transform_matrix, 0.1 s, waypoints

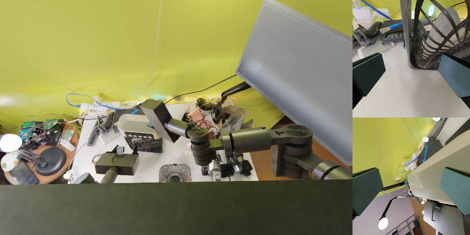R 431 120 285, 56 64 -52, -34 -39 -85, 82. L 370 236 90, 81 -6 -59, -6 -100 0, 82. Base. Camera 75 0 836, 53 0 -85, -1 -100 -1
right matrix: 0.752 -0.341 0.564 0.431 -0.659 -0.393 0.641 0.120 0.003 -0.854 -0.521 0.285; gripper: 0.082
left matrix: 0.586 -0.065 0.808 0.370 -0.034 -0.998 -0.055 0.236 0.810 0.005 -0.587 0.090; gripper: 0.082
base: 0.000 0.000 0.000

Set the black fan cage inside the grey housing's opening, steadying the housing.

right matrix: 0.751 -0.347 0.562 0.431 -0.660 -0.404 0.633 0.120 0.007 -0.846 -0.532 0.283
left matrix: 0.584 -0.069 0.809 0.375 -0.039 -0.998 -0.057 0.239 0.811 0.002 -0.586 0.090
base: 0.000 0.000 0.001
